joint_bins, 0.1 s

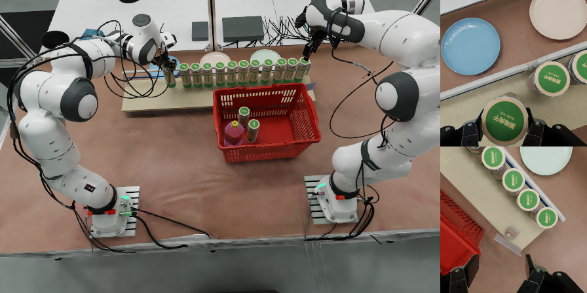R joints -8 -3 18 -111 0 109 -36, 539 -433 346, 0 0 -100, 71 -70 0, 66. L joints -27 17 3 -109 3 139 -7, 624 248 229, 25 -6 -97, -34 -94 -3, 54. Camera -293 11 1165, 44 -1 -90, -6 -100 -2

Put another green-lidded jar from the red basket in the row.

128 128 128 128 128 128 128 188 129 130 128 129 128 130 130 40
